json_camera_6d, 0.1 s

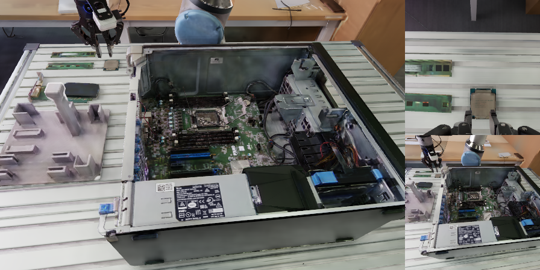R -286 -243 737, -6 62 78, 99 -6 12, 26. Camera 493, 7 -63 -78
{"arm": {"position": [-0.286, -0.243, 0.737], "rotation": [-0.126, -0.779, 0.614, 0.990, -0.062, 0.124], "gripper": 0.026}}

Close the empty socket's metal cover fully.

{"arm": {"position": [-0.291, -0.254, 0.673], "rotation": [-0.126, -0.780, 0.614, 0.990, -0.062, 0.125], "gripper": 0.026}}
